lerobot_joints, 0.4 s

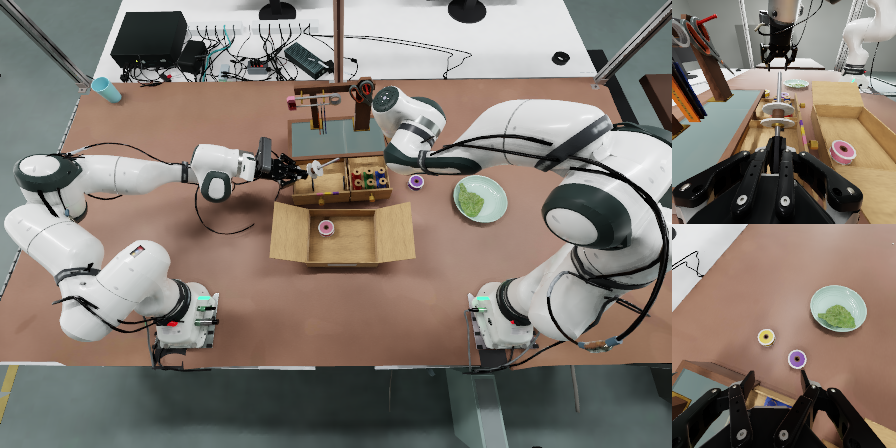R joints 51 14 -13 -116 -25 121 121, 487 -240 170, 18 -40 -90, -92 -39 -1, 76. L joints 54 79 -65 -140 62 178 40, 432 134 128, 7 -90 -43, -100 -7 0, 17. Camera -110 8 1027, 37 1 -93, 0 -100 -1
{"right_j1.pos": 51.5, "right_j2.pos": 14.2, "right_j3.pos": -12.7, "right_j4.pos": -116.3, "right_j5.pos": -24.9, "right_j6.pos": 120.9, "right_j7.pos": 121.4, "right_grip.pos": 86, "left_j1.pos": 54.2, "left_j2.pos": 79.4, "left_j3.pos": -64.5, "left_j4.pos": -139.6, "left_j5.pos": 62.4, "left_j6.pos": 177.8, "left_j7.pos": 39.6, "left_grip.pos": 20}

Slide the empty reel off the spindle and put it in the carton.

{"right_j1.pos": 51.1, "right_j2.pos": 13.8, "right_j3.pos": -9.7, "right_j4.pos": -109.0, "right_j5.pos": -12.9, "right_j6.pos": 115.9, "right_j7.pos": 119.7, "right_grip.pos": 86, "left_j1.pos": 54.2, "left_j2.pos": 79.4, "left_j3.pos": -64.5, "left_j4.pos": -139.6, "left_j5.pos": 62.4, "left_j6.pos": 177.8, "left_j7.pos": 39.6, "left_grip.pos": 0}
